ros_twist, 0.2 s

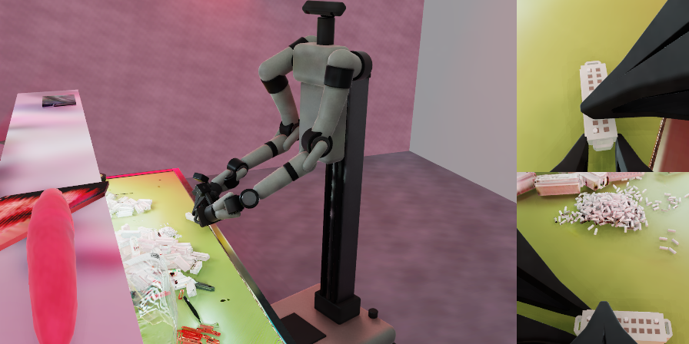R 488 -151 32, 86 26 -43, 28 -96 -3, 0. L 487 -128 15, 9 -85 -52, -100 -9 -2, 16. Base. Camera 1371 1380 825, -57 -75 -34, -80 61 0

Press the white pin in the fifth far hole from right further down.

right_twist: {linear: {x: -0.024, y: 0.027, z: -0.025}, angular: {x: 0.06, y: 0.08, z: 0.03}}
right_gripper: {position: 0.000}
left_twist: {linear: {x: -0.001, y: -0.003, z: -0.001}, angular: {x: 0.00, y: 0.00, z: 0.00}}
left_gripper: {position: 0.009}
cmd_vel: {linear: {x: 0.000, y: 0.000}, angular: {z: 0.00}}
